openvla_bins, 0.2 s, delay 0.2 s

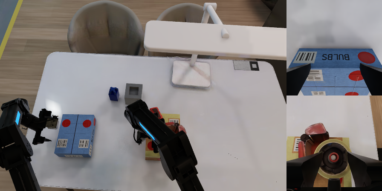R 100 181 958, 62 44 66, -4 85 -52, 46. L -442 174 1071, 36 47 81, 3 -87 50, 83. Camera 1104, -1 -49 -87

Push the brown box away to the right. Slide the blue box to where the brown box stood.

91 132 153 132 107 140 255 128 128 128 128 128 128 255
